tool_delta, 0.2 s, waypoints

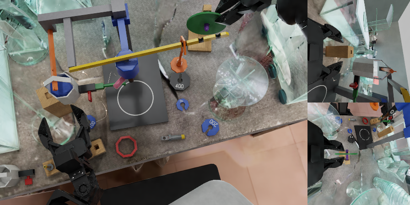R 186 785 438, -50 87 -1, 6 5 100, 22. L -274 842 170, -45 21 87, 89 0 46, 78. Camera 977, 0 97 23, 100 0 0

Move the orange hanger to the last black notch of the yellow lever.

R500499490500500500501 L500500500500500500501
